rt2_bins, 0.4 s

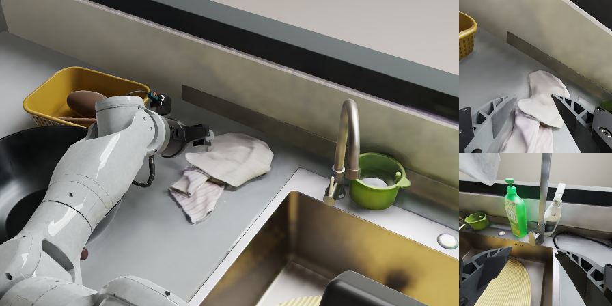R 463 -192 205, 82 14 -56, 16 -99 -1, 79. L 553 540 71, 76 0 -64, 32 -87 37, 61. Camera -198 -21 854, 64 41 -65, 54 -84 0

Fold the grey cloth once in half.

0 128 128 128 128 128 128 0 130 130 114 126 127 130 61
